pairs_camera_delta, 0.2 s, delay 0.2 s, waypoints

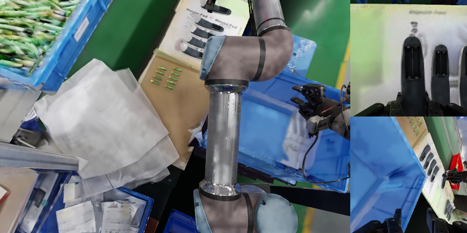R 422 -80 729, -28 -52 81, -20 -79 -58, 43. L 174 -528 1013, 1 28 96, -38 89 -26, 33. Camera 903, -1 -27 -96

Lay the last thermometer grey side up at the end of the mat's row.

R: position x=+0 y=+0 z=+0 rotation rx=+0.2 ry=-0.1 rz=+0.1 grip=-1 | L: position x=-3 y=+1 z=+13 rotation rx=+0.4 ry=+0.0 rz=+0.4 grip=-33
